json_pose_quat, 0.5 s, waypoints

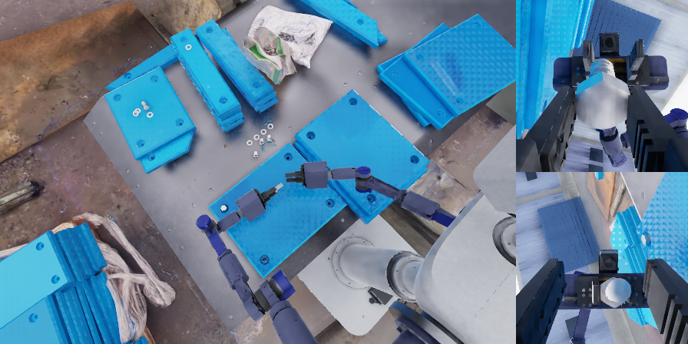R 414 45 185, 64 74 -22, -34 2 -94, 36. L 418 130 176, -15 -99 2, 32 -3 95, 22. Camera 326 287 1196, 18 -16 -97, -67 -74 -1
{"right": {"position": [0.414, 0.045, 0.185], "rotation": [0.611, -0.688, 0.368, -0.136], "gripper": 0.036}, "left": {"position": [0.418, 0.130, 0.176], "rotation": [0.694, 0.697, 0.062, -0.168], "gripper": 0.022}}

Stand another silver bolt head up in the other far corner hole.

{"right": {"position": [0.399, -0.005, 0.191], "rotation": [0.534, -0.796, 0.188, -0.213], "gripper": 0.050}, "left": {"position": [0.366, 0.212, 0.170], "rotation": [0.521, 0.840, 0.012, -0.148], "gripper": 0.000}}
